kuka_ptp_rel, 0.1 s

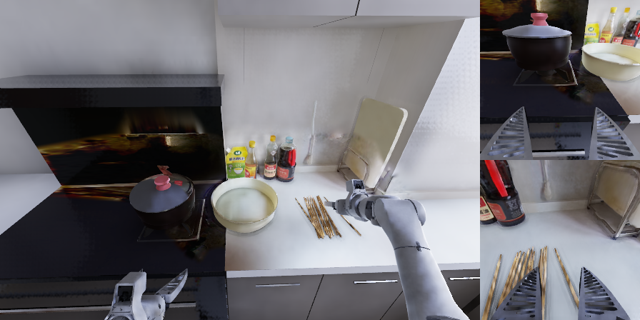R joints -38 -12 12 -98 3 -62 10, 695 -400 44, 76 -8 -64, -10 -99 0, 75. L joints 110 0 -4 -149 -2 28 -3, 378 250 66, 87 0 -50, 0 -100 0, 119. Base. Camera 48 26 641, 87 0 -50, -1 -100 0

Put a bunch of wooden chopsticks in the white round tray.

R: GRIP(74.0)
SET_base({forward 4.3, left 2.7, turn_left 0.00})
